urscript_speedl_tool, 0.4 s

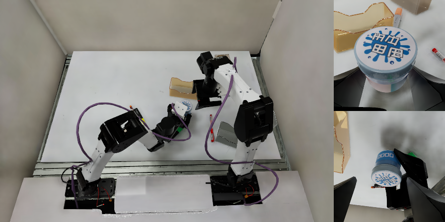R 147 802 531, -2 100 8, 11 8 -99, 82. L 96 888 522, 53 6 84, 84 0 -54, 64. Camera 951, 1 86 51, 100 -1 0

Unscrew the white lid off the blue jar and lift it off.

speedl(in_tool([-0.037, 0.002, 0.045, -0.10, 0.01, -0.08]), a=5) # right
rq_move(0) # right
speedl(in_tool([0.000, 0.000, 0.000, 0.00, 0.00, 0.00]), a=5) # left
rq_move(182) # left
